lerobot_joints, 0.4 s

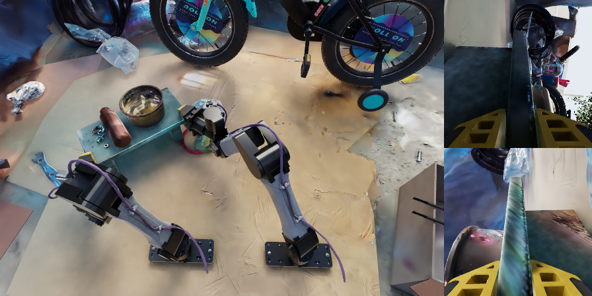R joints 36 135 77 53 -16 90, 473 223 111, 61 79 -9, -8 -5 -100, 18. L joints 69 115 35 73 53 -89, 270 510 111, 96 27 -7, 5 10 99, 20. Camera -157 36 890, 52 3 -85, 4 -100 -1
{"right_j1.pos": 35.8, "right_j2.pos": 135.2, "right_j3.pos": 77.2, "right_j4.pos": 52.9, "right_j5.pos": -16.4, "right_j6.pos": 90.3, "right_grip.pos": 19, "left_j1.pos": 68.8, "left_j2.pos": 115.2, "left_j3.pos": 34.9, "left_j4.pos": 73.5, "left_j5.pos": 52.8, "left_j6.pos": -89.4, "left_grip.pos": 21}

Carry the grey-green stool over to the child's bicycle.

{"right_j1.pos": 35.8, "right_j2.pos": 131.2, "right_j3.pos": 77.5, "right_j4.pos": 54.5, "right_j5.pos": -16.7, "right_j6.pos": 90.2, "right_grip.pos": 0, "left_j1.pos": 68.7, "left_j2.pos": 110.3, "left_j3.pos": 36.0, "left_j4.pos": 78.0, "left_j5.pos": 53.1, "left_j6.pos": -94.1, "left_grip.pos": 0}
